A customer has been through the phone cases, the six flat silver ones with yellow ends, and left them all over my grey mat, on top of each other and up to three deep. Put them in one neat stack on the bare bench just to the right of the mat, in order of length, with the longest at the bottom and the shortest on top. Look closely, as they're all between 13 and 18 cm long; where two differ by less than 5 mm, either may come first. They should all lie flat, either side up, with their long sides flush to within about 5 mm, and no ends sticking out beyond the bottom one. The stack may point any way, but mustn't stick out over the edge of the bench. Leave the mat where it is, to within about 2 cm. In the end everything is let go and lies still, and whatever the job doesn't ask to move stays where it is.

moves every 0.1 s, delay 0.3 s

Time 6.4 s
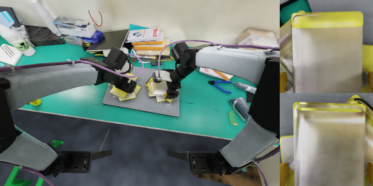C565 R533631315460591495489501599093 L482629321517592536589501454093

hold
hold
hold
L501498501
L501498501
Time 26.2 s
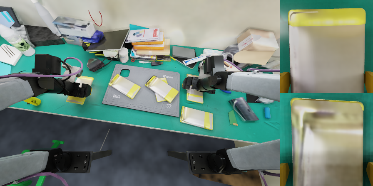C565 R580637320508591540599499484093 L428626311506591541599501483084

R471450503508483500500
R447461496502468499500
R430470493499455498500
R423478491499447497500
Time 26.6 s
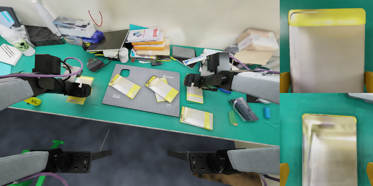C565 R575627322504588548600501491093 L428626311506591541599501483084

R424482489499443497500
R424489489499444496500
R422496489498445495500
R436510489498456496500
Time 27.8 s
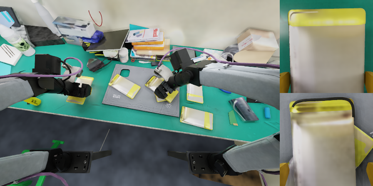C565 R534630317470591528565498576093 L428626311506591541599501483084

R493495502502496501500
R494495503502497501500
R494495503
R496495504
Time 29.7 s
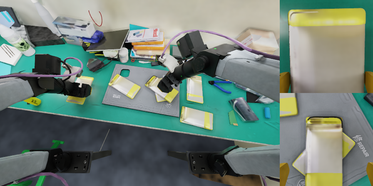C565 R536608316467590529561497579093 L428626311506591541599501483084

R512492489497501499500
R510491492
R509490494
R509490495
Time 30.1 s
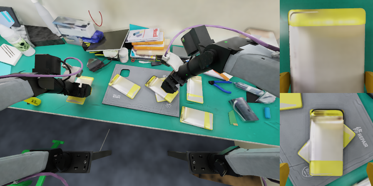C565 R537608313469592525561499580093 L428626311506591541599501483084

R508490496
R505493497
R502497498
hold
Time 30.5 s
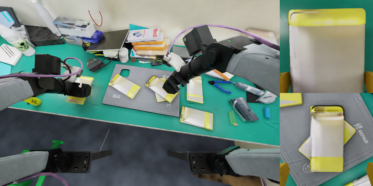C565 R539606312469592525562499579093 L428626311506591541599501483084

hold
hold
hold
R494511504501500501500
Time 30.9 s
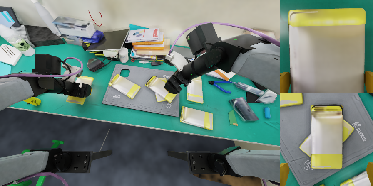C565 R540605311469592525562499579093 L428626311506591541599501483084

R489520508
R480541515503500502500
R473563520503501502500
R474572517
R478566516
R486543513503503501500
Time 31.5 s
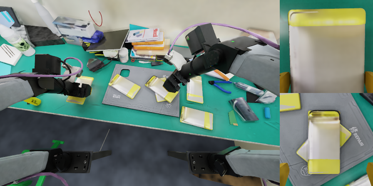C565 R536614315467591527561498580093 L428626311506591541599501483084

R491529510502503500500
R494522504
R496521501499503499500
R498520498498503498500
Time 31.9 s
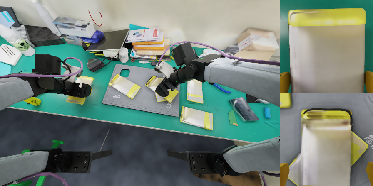C565 R532624318466590528561498580093 L428626311506591541599501483084

R498520497498502498500
R499521496497502498500
R499521496497502498500
R500518496497502497500
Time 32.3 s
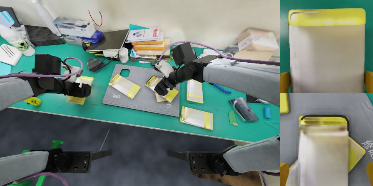C565 R532624319465589529561498579093 L428626311506591541599501483084

R501511497499502498500
R501504500
hold
R501499502
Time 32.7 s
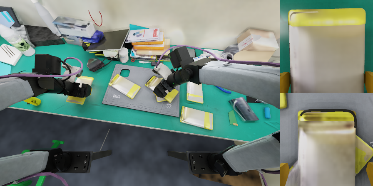C565 R531629317467591527562499579093 L428626311506591541599501483084

hold
hold
hold
R500503499499500499500
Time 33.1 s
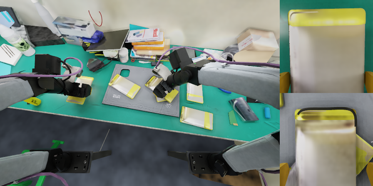C565 R532629318468590528563498578093 L428626311506591541599501483084

R501507498498500499500
R501510497497500498500
R501513497496499498500
R501512497496499498500
R501510497497499499500
R500505498
R500503498
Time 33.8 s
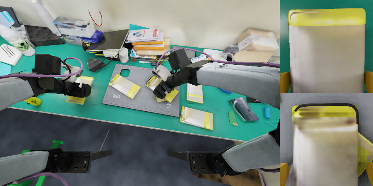C565 R532632317469592526563499578093 L428626311506591541599501483084

R500503499
R500503498
R500503498
R500503498
R500503498
R500502499
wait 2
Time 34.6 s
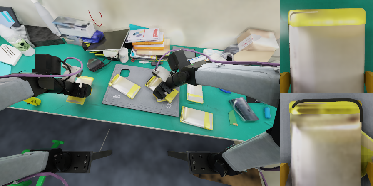C565 R532633317470592525563499578093 L428626311506591541599501483084

hold
R500501499499500500479
R500501499499500500480
R500501499499500500490
R500501499499500500490
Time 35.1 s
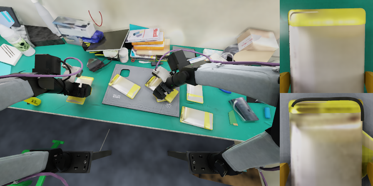C565 R532633317470592525563499578084 L428626311506591541599501483084

R500500499499500500490
R499491501501500501490
R498482503504500502490
R497470505507500504490
R496457506511500505490
R511453507510507505490
R526452509510514505490
R551464508506530503490
R572479506502544502490
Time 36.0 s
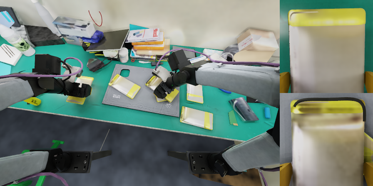C565 R532630317469591527563498578084 L428626311506591541599501483084

R581487507501554501490
R580487510503558502490
R579487514506559502490
R582488516508558503490
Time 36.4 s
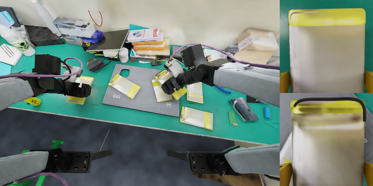C565 R549625318477590536584499554084 L428626311506591541599501483084

R569497515509547502490
R554504514511535501490
R531505511509521500490
R517505511507513499490
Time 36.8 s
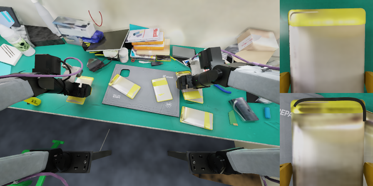C565 R571627319498592540600501503084 L428626311506591541599501483084

R511503509505509498490
R510503506503507497490
R510502502502506497490
R510502501501506497490
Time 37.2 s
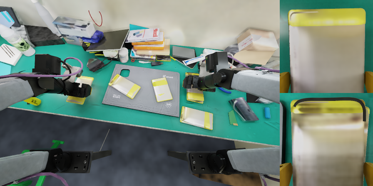C565 R576632319502591540600502490084 L428626311506591541599501483084

R510499502502505497490
R510497502503505497490
R510495503503505497490
R509495503503505497490
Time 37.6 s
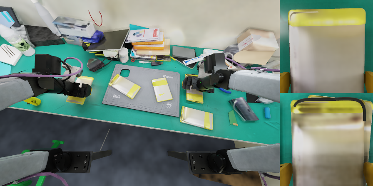C565 R577634319503592538599501489084 L428626311506591541599501483084

R510495503504505497490
R510495503503505497490
R508495503503505497490
R507494503503504498490
R504495503503502499490
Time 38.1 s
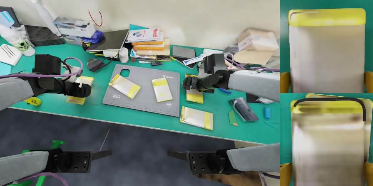C565 R577635319504592538599500488084 L428626311506591541599501483084

R502495503503501500490
R500494503
R499494503
R499494503
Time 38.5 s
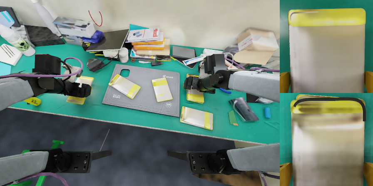C565 R579635318508592538599498485084 L428626311506591541599501483084

R499495502
R499497501
R499498501
hold
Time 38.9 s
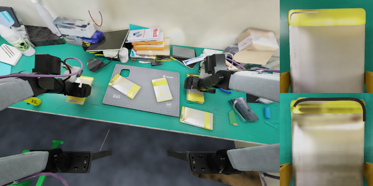C565 R579634319508591540599499485084 L428626311506591541599501483084

hold
hold
R501500500
R502500500
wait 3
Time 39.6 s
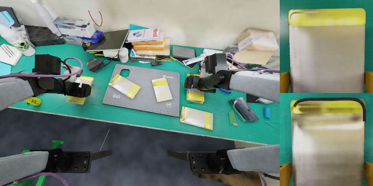C565 R580633319508591540599499484084 L428626311506591541599501483084

hold
R499502499
R499503499499498500490
R499504498
R499505498
R499505498498499500514
R499504499498499500511
R499503499498499500508
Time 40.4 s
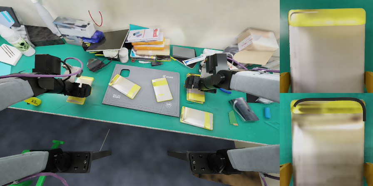C565 R580634319508591540599499484085 L428626311506591541599501483084

R499504499
R499503499
R499503499
R499494502502499500500
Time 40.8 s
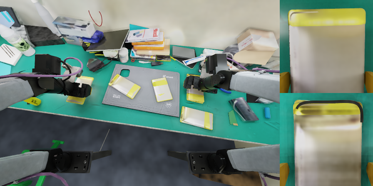C565 R580634319508591540599499484093 L428626311506591541599501483084

R499484504505499501500
R499472507509499501500
R499460509513499501500
R485463507510496501500
R471472503505493500500
R445485501500485500500
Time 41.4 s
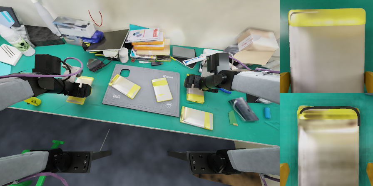C565 R580628321508588546599500484093 L428626311506591541599501483084

R422490499499479500500
R412494499498473499500
R411500498496471498500
R411507498495468497500
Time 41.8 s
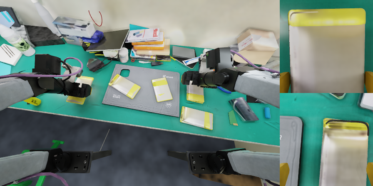C565 R566621322500586551600501499093 L428626311506591541599501483084

R411508496494465496500
R409508494494462496500
R407507494494460496500
R407508492495461496500
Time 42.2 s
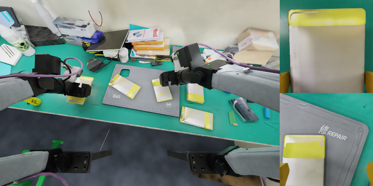C565 R537620323485586548595499531093 L428626310506591541599501483084

R407510490494461495500
R411514487494466495500
R416518486494470495500
R438528484494478495500
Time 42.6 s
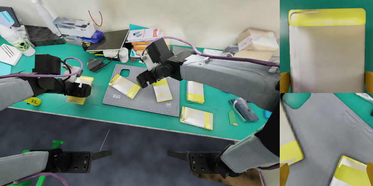C565 R507620325470587538576498565093 L428626310506591541599501483084

R457536485494484495500
R480536486494490495500
R491531489494494495500
R495520490495496497500
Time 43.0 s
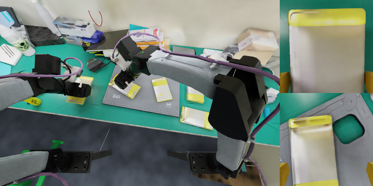C565 R483623324463588529557497582093 L428626310506591541599501483084

R494513491496497498500
R493511491497497499500
R493511491496497499500
R493511491496497499500
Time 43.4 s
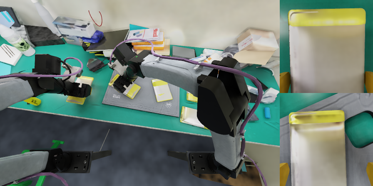C565 R483628324465590527555497583093 L428626310506591541599501483084

R493511491496497499500
R495511492497497499500
R497509493498498499500
R499505496
R500502499
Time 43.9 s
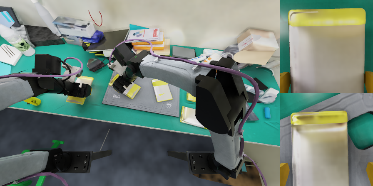C565 R482630323465590524554498584093 L428626310506591541599501483084

hold
R501502500
hold
hold
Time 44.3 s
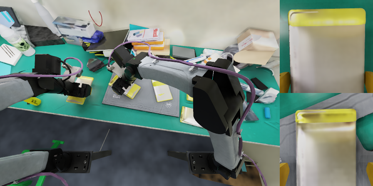C565 R481631322465591523553499585093 L428626310506591541599501483084

R501503499499500499500
R501506499
R501509498499500498500
R501510498498500498500
R501508499
R501505499
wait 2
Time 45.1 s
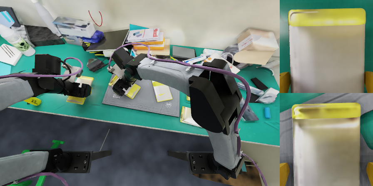C565 R482635321467592521553499585093 L428626310506591541599501483084

hold
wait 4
R500499500500500500479
R499499500500500500479
R500499501500500500489
